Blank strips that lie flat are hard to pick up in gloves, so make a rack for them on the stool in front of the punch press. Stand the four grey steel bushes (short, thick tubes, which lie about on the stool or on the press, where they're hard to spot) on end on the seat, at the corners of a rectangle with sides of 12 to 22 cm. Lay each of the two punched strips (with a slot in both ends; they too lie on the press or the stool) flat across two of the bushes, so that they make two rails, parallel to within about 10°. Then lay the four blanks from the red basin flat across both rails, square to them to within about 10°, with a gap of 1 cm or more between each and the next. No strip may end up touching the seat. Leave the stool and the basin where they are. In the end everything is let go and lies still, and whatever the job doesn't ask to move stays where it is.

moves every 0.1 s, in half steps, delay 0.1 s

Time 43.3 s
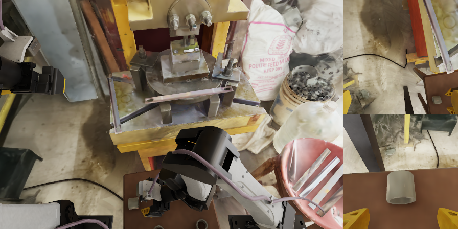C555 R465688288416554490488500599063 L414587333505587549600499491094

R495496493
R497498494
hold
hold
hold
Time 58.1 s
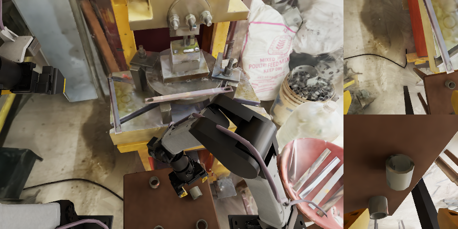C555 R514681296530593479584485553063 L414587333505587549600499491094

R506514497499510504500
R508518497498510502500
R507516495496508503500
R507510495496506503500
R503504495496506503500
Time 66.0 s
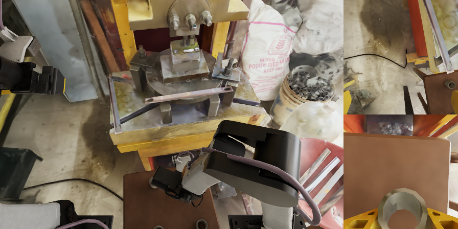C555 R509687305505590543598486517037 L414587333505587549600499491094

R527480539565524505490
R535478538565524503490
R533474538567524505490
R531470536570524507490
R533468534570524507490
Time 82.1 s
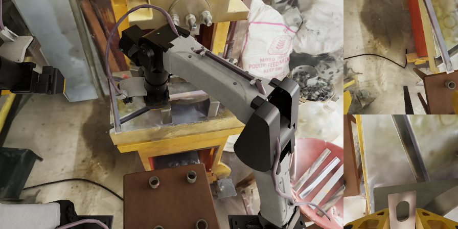C555 R482619345485597521481476595021 L414587333505587549600499491094

R489460447502502500490
R466482440508502503490
R463506438506504499490
R472544445503506494490
R478566459503510494490
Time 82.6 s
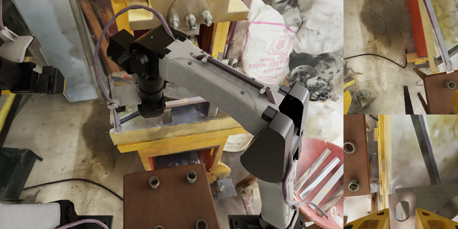C555 R478616334484597520480477595021 L414587333505587549600499491094

R482572460503510492490
R484570456503508494490
R482566456505508495490
R484564458505508495490
R484566460505508495490
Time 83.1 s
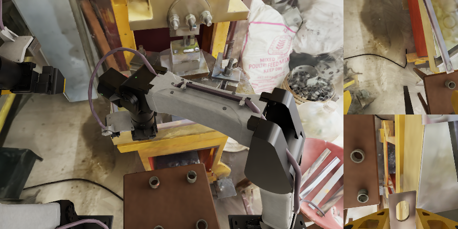C555 R474631325488597520481478596021 L414587333505587549600499491094

R485570462506506497490
R485572462506506497490
R489576463504506497490
R489580467504504497490
R492586469503504495490
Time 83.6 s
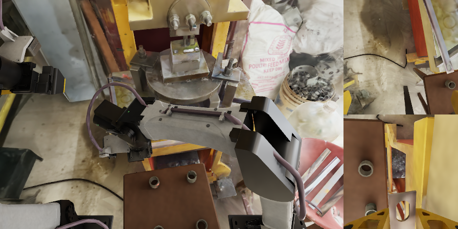C555 R469645317486597522483476595021 L414587333505587549600499491094

R494594469501504494490
R494604469501504494490
R498616468499504492490
R504622469499502490490
R506620469499502490490
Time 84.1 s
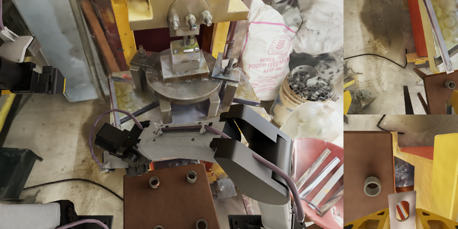C555 R465659312481595524485473595021 L414587333505587549600499491094

R506616469499502490490
R510612472497502490490
R513606476499502490490
R515594480498502488490
R516582482498502488490
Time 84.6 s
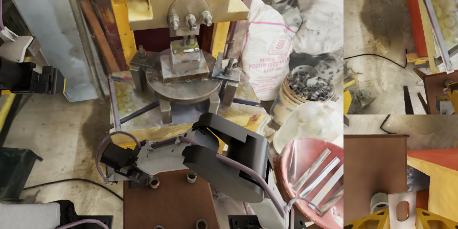C555 R463675309480595523485474595021 L414587333505587549600499491094

R516572484499502490490
R516564486499502492490
R518560485499500490490
R518558485498500488490
R518556485498500488490
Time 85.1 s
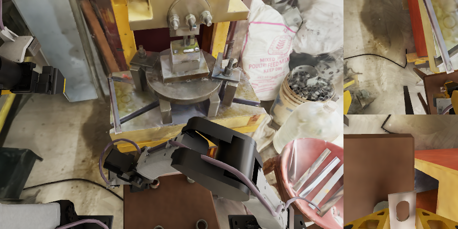C555 R463682308480595523486474595021 L414587333505587549600499491094

R516556486499500490490
R514554486499500492490
R516554486499500490490
R520550483498500488490
R518544485499500490490
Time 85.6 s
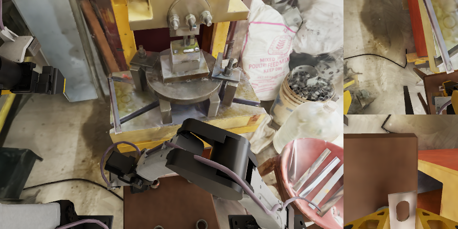C555 R463685308480595523486474595021 L414587333505587549600499491094

R516538486499500490490
R516536486499500490490
R518538485499500490490
R518536485499500490490
R516532488499500492490
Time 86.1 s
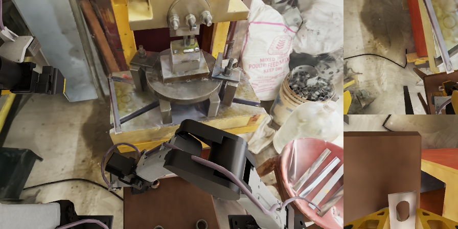C555 R464687307481596522485475596021 L414587333505587549600499491094

R509518495
R504506501
hold
hold
hold
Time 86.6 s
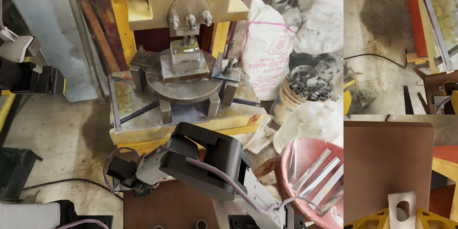C555 R466690306484596522484476596021 L414587333505587549600499491094

hold
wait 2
R500506500
R500510502
R502512502
R504516499
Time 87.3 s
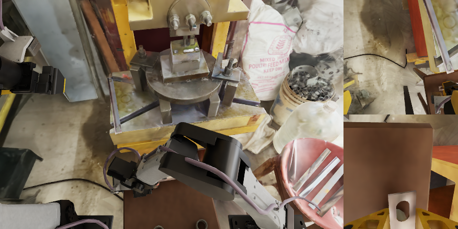C555 R465691306483596523485475596021 L414587333505587549600499491094

R504518499
R502514500
R504510499
R502504502
hold
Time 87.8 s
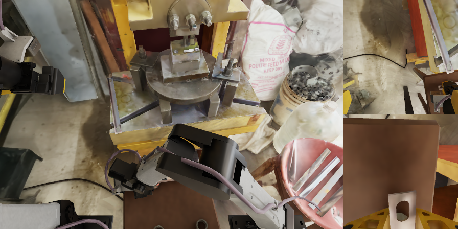C555 R466693306484596522485475596021 L414587333505587549600499491094

hold
R500502500500500498532
R500502500500500498532
R500502500500500498524
hold
hold
